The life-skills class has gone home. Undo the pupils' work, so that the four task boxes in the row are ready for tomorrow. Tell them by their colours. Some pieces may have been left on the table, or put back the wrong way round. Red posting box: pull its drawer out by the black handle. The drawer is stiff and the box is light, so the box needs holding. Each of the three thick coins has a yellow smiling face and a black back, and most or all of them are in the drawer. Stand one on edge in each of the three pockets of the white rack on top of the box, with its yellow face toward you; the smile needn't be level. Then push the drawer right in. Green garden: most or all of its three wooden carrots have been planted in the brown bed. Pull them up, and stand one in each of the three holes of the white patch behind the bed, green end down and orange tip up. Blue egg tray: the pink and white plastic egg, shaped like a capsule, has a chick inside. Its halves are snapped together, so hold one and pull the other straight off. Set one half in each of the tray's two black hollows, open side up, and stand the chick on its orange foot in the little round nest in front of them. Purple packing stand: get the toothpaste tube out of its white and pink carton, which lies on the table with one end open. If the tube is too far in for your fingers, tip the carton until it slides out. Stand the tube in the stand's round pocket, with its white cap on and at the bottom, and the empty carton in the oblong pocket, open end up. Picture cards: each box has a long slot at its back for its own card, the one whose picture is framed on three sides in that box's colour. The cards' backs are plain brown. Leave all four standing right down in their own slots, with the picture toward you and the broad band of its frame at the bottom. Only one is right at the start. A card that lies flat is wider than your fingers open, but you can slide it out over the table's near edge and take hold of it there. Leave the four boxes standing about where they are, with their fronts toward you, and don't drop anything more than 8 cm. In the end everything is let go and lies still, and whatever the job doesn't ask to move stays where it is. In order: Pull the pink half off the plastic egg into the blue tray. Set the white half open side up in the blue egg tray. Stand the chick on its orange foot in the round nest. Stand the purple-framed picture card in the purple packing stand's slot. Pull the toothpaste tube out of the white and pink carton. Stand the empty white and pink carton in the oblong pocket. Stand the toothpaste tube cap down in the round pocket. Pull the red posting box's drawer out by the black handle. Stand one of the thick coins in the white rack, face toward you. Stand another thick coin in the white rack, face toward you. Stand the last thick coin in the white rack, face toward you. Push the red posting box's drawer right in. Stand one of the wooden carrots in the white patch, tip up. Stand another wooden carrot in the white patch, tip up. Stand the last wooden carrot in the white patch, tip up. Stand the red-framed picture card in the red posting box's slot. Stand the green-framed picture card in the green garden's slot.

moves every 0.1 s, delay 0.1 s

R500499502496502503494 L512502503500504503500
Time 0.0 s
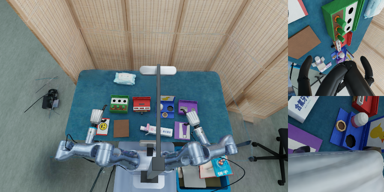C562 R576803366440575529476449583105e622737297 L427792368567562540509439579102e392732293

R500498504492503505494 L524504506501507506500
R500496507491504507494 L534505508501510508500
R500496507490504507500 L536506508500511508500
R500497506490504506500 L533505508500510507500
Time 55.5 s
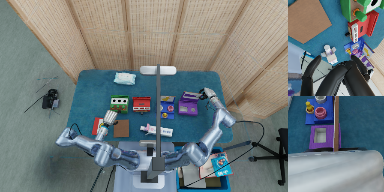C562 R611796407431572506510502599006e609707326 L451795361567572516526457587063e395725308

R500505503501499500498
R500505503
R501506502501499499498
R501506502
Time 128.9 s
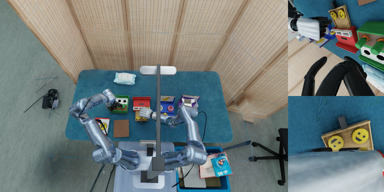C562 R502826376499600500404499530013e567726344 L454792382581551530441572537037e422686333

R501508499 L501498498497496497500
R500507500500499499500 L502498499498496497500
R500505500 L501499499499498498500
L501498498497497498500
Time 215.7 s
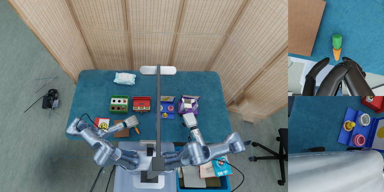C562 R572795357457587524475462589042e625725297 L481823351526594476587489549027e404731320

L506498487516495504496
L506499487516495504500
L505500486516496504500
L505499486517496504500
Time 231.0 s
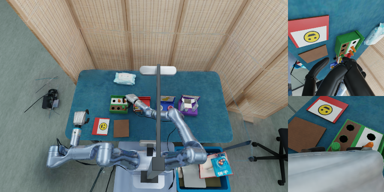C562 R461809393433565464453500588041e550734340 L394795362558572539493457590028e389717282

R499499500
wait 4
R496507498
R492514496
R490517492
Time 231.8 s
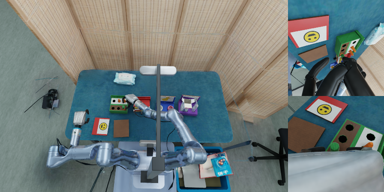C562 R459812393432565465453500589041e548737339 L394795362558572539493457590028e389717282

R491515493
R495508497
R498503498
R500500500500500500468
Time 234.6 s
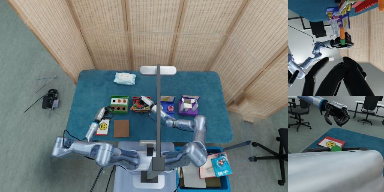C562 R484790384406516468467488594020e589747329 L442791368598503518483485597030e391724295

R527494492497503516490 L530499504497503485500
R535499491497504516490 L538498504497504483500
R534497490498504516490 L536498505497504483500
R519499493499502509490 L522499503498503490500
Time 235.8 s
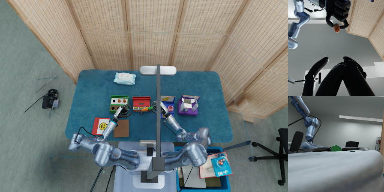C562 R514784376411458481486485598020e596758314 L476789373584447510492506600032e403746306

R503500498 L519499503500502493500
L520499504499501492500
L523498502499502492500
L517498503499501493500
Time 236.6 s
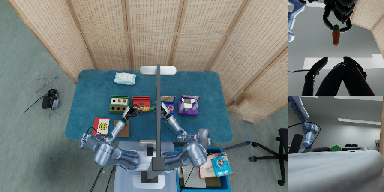C562 R515784375412455482487486598020e596759313 L490789374574433508497509600033e412755309

L508500501
L508500502499500499500
L507500502
Re497499504 L507500501
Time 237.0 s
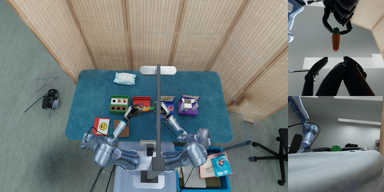C562 R515784375412455482487486598020e596759313 L493789374573432509497510599033e414756310

Re497499504 L504500501
L502500501
hold
hold
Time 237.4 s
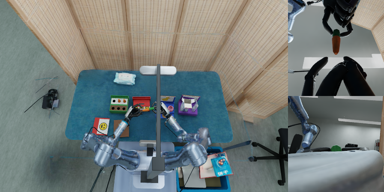C562 R515784375412455482487486598020e596758313 L494789374573432509497510599033e414757310

hold
hold
hold
hold
hold
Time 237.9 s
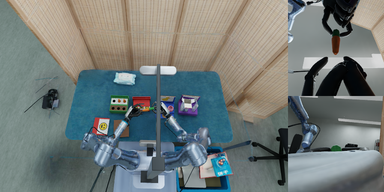C562 R515784375412455482487486598020e596758314 L494789374573432509497510599033e415757310

L506501500500501499500
L511502500
L512501500
L508501500500500499500
L507501500
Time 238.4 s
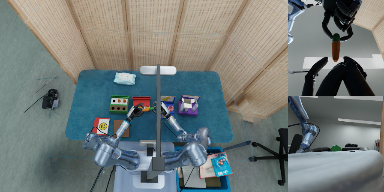C562 R515784375412455482487486598020e596758314 L498790374572431508498510599033e417759311

L507500500
L507500500
L507501500
L505501500
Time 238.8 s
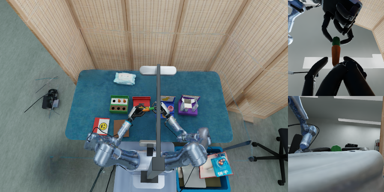C562 R515784375412455482487486598020e596758314 L501790374572431508498510599033e419760311

L502500500
hold
L500500500500500500471
L500500500500500500471
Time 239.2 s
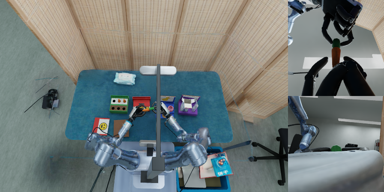C562 R515784375412455482487486598020e596758314 L502790374572431508498510599019e419760311

L500500500500500500493
hold
hold
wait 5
R500500500500500500522
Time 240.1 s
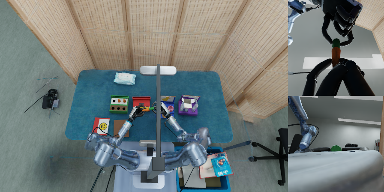C562 R515784375412455482487486598020e596758314 L502790374572431508498510599015e419760311

R500500500500500500522
R500500500500500500512
hold
hold
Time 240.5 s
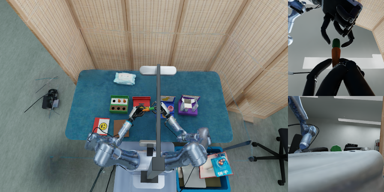C562 R515784375412455482487486598031e596758314 L502790374572431508498510599015e419760311

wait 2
R509491500 L495498503501501504500
R519482500 L489496506503502509500
R528480499502502496500 L485494508504502510500
R531482497503502491500 L486494507503502510500
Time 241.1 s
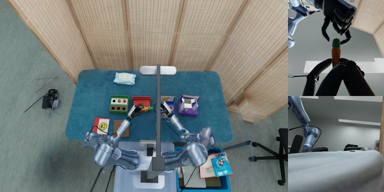C562 R520779375412456482487485598031e601754313 L499789376578437505499507600015e416756312

R521489498501501494500 L492497504501502506500
R516498496503503490500 L491496505502502506500
R516504492505503484500 L489496505503502510500
R522503493505504483500 L483494508504503514500
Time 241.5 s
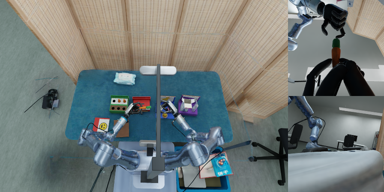C562 R529776373406471483488481598031e611745311 L495788378585447500502503600015e410749315

R521504493505504483500 L480494510504504516500
R520505492504504483500 L477494512505504517500
R520505493504504483500 L478494512505504517500
R520505493505504483500 L478496511505505518500
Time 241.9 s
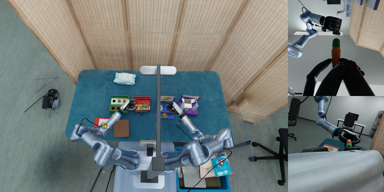C562 R538778370401501488488476596031e620735305 L485785383595471492508497600015e404734319

R520505493505504483500 L478497510505505518500
R520506493505504483500 L478499510505504518500
R520507493505504483500 L479499510505504517500
R520507492505504483500 L479500510505505517500
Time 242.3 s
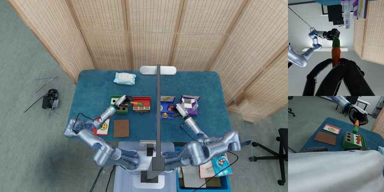C562 R546781367404529495486471595031e624727299 L476784387599497485515492599015e401721321

R520507492505504483500 L478501510505505518500
R520508493505504483500 L478501510505504519500
R520509493505504483500 L478502510505504518500
R519510492505505483500 L478503510505504517500
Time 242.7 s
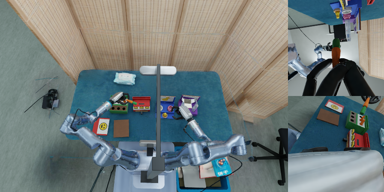C562 R553784364414550502483468593031e626723293 L469784391596520480523489597015e402711322

R519510492505505483500 L477504510505505518500
R519510492505504484500e502498489 L478504511505505518500
R520510492505504484500 L478505511506504518500
R518511492505504485500 L477506510505504518500
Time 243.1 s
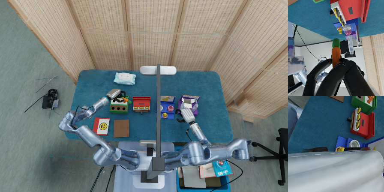C562 R562788361430571512480465591031e627722288 L460786396586546476532488594015e403704324

R516510493504504486500 L477506510504504517500
R512509494504503488500 L478507511505504518500
R511508495503503490500 L478509510505504518500
R510509495503503490500 L478510510505504517500
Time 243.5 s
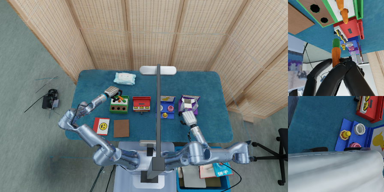C562 R568792359448583520476463590031e627724283 L451789400569568476541491591015e405700325

R510508495503503491500 L477510511505504517500
R505505496502501496500 L478511510504504517500
R502502498 L479512510504504517500
L481514508504503515500
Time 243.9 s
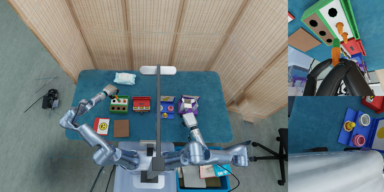C562 R572795357457587524475463589031e627726280 L441793405548585478548495587015e406699326

L486513507503502511500
L490511505502501508500
L493507503502501505500
L497507501501500502500
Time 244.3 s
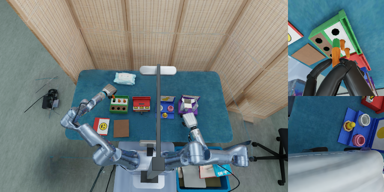C562 R572795357457587524475462589031e627727280 L436798408532593481552499585015e406702327

L498508501
L499508500
L498508500
L498508500500500501500
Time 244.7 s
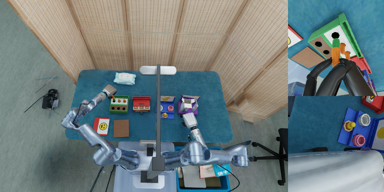C562 R572795357457587524475462589031e627727280 L435801409531593482552499585015e406705327

L499508500
L499507500
L499504500
L499502499
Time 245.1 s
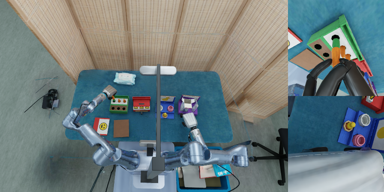C562 R572795357457587524475462589031e627727280 L434803409530594482552500585015e406707328

hold
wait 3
L500502498499500500500
L499504496498500499500
L499506497
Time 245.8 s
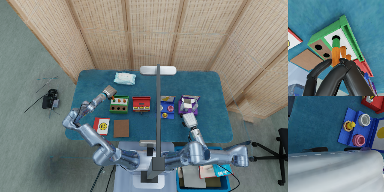C562 R572795357457587524475462589031e627727280 L434804408531593481552500585015e406707328

L499506500
L501507500
L500508500
L500507499
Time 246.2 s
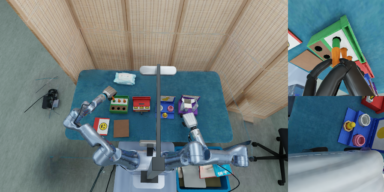C562 R572795357457587524475462589031e627727280 L434806408531593481552500585015e407709328

L500508498
L500509498
L500508498
L500508498
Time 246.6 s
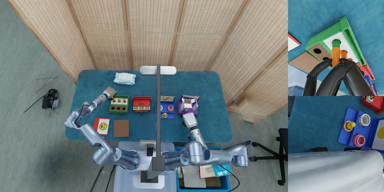C562 R572795357457587524475462589031e627727280 L434809408531593481552500585015e407711329

L500509499
L500508499
L500507499
L500507499
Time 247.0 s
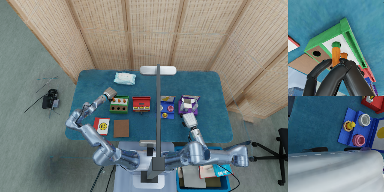C562 R572795357457587524475462589031e627727280 L434811408531593481552500585015e407713329

L500507499
L500507499
L500508499
L500507499
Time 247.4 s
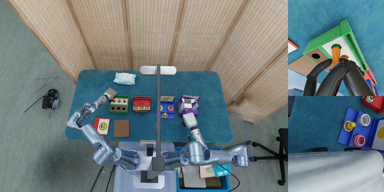C562 R572795357457587524475462589031e627727280 L434814408531593481552500585015e408715330

L500504499
hold
hold
hold
L500500499499500500524
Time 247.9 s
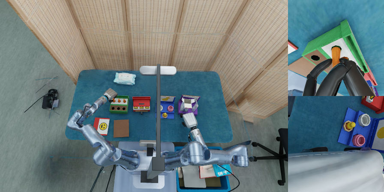C562 R572795357457587524475462589031e627727280 L434815408531593481552500585015e408717330

L500500500500500500524
L500500500500501501511
hold
hold
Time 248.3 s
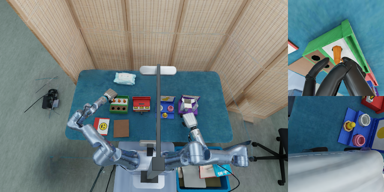C562 R572795357457587524475462589031e627727280 L434815408531593480553501585028e408716330

hold
L495487503
L491474506
L485475495501498501500
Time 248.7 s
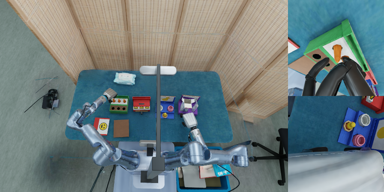C562 R572795357457587524475462589031e627727280 L433812408531593480552501585028e408714329

L481484479501497502500
L486495480499496500500
L489503481500496500505
L491509475501496501505
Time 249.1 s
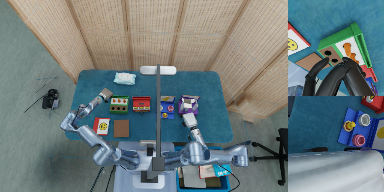C562 R572795357457587524475462589031e627727280 L427807402528594483550501587029e402708323

L487514467500493500500
L493508478500495499500
L493508479501495499500
L490509475502496501500
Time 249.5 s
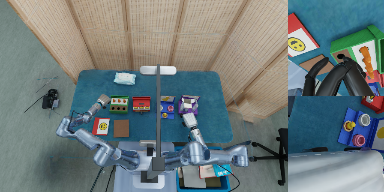C562 R572795357457587524475462589031e627727280 L422811392528595485544501590030e398709317

L488514467500494500500
L492510478500496500500
L492510478500496500506
L489510474501496501506
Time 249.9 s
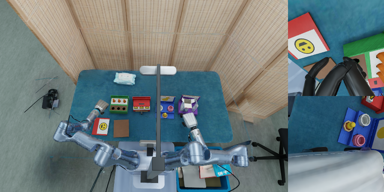C562 R572795357457587524475462589031e627727280 L418815383527595488539501592031e395711312

L487515466500495501500
L492510477500496501500
L494511480500496500500
L493512481501497501500
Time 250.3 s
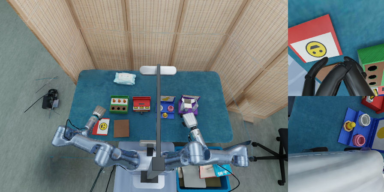C562 R572795357457587524475462589031e627727280 L414819372526596490534501594033e393715306

L492515477500497501500
L494511483501497500500
L495508488
L497509493
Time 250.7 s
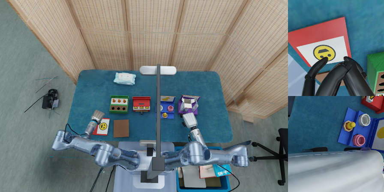C562 R572795357457587524475462589031e627727280 L411824365526596492530500595033e392719302

L499510496
L500509497500499501500
L500508497
L500507498
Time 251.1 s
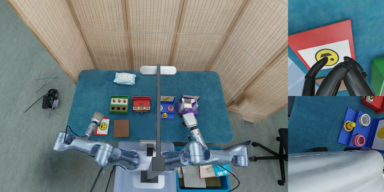C562 R572795357457587524475462589031e627727280 L410828363525597492529500596033e392723301

L499507498
L499507498
L500505498
L500502499
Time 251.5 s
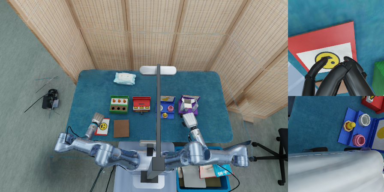C562 R572795357457587524475462589032e627727280 L410830363525597492529500596033e392725301

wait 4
L501501499
L501504499
L501506499
L502507500
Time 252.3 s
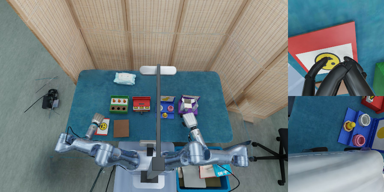C562 R572795357457587524475462589032e627727280 L410832362525597492529500596033e392726301

L502506500
L501505500
L501504500
L502503500
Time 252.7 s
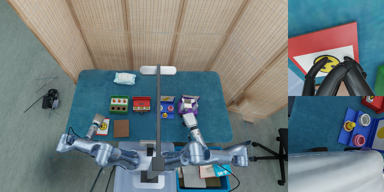C562 R572795357457587524475462589032e627727280 L410834362525597493529500596034e393728301

L502504499
L502505498
L499505490499504500500
L497505481499508500500
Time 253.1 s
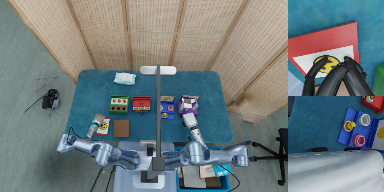C562 R572795357457587524475462589032e627727280 L411834363525597494530498595034e393729300

L494506474498510501500
L491507472497511501500
L491508470497511501500
L490508469497511502500
